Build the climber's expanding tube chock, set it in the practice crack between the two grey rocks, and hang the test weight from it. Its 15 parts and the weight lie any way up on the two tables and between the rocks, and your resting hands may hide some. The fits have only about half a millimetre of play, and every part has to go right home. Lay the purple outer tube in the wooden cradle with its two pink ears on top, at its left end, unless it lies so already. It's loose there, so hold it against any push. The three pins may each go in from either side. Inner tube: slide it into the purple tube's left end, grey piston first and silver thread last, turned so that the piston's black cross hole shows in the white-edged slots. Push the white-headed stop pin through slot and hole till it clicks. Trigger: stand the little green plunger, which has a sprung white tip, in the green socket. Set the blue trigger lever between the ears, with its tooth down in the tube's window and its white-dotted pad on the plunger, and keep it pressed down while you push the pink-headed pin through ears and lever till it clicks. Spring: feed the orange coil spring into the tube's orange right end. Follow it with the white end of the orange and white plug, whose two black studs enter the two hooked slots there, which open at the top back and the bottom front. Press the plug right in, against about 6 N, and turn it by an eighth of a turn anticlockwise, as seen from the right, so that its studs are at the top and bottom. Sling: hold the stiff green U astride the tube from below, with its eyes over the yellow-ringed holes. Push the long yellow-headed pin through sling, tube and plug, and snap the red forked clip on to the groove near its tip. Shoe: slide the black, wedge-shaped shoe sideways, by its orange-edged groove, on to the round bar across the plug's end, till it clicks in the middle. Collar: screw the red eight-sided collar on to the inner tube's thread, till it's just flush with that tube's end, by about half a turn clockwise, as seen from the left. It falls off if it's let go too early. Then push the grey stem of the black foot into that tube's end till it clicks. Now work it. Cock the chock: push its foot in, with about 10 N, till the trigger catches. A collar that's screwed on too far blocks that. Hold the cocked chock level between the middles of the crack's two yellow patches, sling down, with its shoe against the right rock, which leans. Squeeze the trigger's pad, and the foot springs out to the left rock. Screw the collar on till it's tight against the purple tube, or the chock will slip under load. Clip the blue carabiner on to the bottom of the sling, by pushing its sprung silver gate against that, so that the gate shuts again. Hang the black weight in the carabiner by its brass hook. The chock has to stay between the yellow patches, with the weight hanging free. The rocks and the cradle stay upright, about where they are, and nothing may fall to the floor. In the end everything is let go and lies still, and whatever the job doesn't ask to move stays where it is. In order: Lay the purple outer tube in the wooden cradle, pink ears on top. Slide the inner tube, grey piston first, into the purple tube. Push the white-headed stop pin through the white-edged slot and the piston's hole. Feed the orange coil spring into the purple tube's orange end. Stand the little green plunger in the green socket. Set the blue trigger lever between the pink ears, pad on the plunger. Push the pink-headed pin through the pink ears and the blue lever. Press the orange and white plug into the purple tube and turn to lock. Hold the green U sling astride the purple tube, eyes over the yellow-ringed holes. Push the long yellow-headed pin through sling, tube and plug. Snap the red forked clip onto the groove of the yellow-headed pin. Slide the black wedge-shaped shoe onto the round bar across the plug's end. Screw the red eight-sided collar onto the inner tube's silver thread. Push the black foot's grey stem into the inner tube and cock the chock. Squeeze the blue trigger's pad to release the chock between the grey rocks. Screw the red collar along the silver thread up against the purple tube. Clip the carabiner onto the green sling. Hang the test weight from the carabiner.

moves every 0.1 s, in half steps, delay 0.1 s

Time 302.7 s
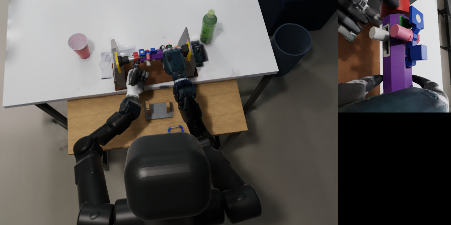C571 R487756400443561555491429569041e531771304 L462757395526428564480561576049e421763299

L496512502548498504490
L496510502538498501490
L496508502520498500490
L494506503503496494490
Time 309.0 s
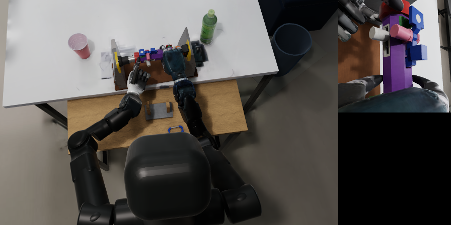C571 R487756400443561555490429570041e531771304 L463757395524441577482576563048e417757303

L492516497559498509490
L490514497552496507490e591564470
L490514497540496504490
L490510499520496500490
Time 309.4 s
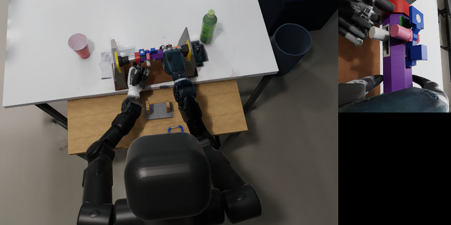C571 R487756400443561555491429570041e531771304 L464757395531418548479543588048e430769297

L488508499504496496490
L490504499
L490504499
L490506497
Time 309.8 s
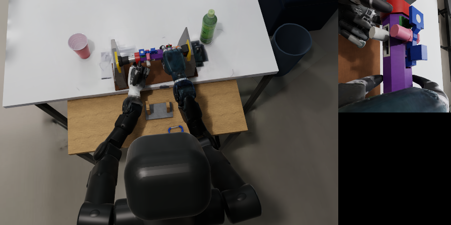C571 R487756400443561555491429570041e531771304 L464757395531415543479538590048e437771297

L490506497
L492504499
L492504499
L490504499
L492504497
L492504497
L492504499
L492504499
L492502499508498501490
L492502499518498502490
L494504499518498500490
L494504501512498497490
L494504501506498497490
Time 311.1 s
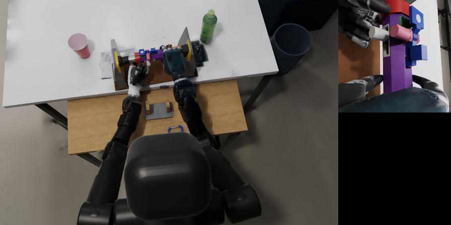C571 R487756400443561555491429570041e531771304 L464757396533412534479528594048e444770298

L492502501
L494502501
L494502499
L494502499
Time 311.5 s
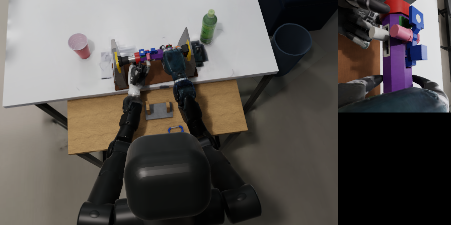C571 R487756400443561555491429570041e531771304 L464757396533411532479526594048e448769299

L494502499
L496504500
L496502500
L496502500
L496502500
L494502499
L494502499
L496502500
L496502500
L496502500
L496500502500498500527
L496500502500496500527
L498500502500498500514
L512498501500504500505
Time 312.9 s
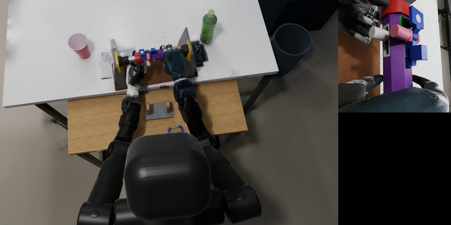C571 R487756400443561555491429570041e531771304 L461757396531411533476526594064e448769299

L514496501
L514494501
L514496501
L512496499
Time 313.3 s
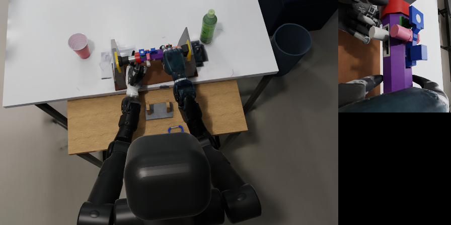C571 R487756400443561555490429570041e531771304 L461758396531411533476527593065e448769299

L508496501
L504498500
hold
hold
